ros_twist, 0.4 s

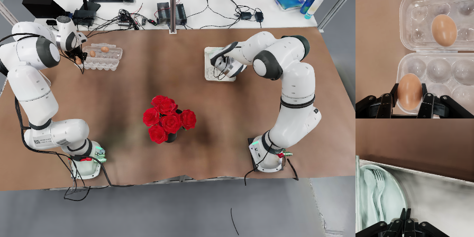R 600 -362 27, 44 5 -90, -89 -7 -45, 4. L 646 666 68, 2 21 -98, -10 -97 -21, 43. Camera -301 24 1160, 40 -3 -91, -4 -100 1

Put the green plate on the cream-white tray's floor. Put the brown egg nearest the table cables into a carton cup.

right_twist: {linear: {x: -0.007, y: 0.001, z: 0.011}, angular: {x: 0.01, y: 0.01, z: 0.01}}
right_gripper: {position: 0.030}
left_twist: {linear: {x: -0.004, y: -0.002, z: 0.021}, angular: {x: 0.00, y: 0.00, z: 0.00}}
left_gripper: {position: 0.055}
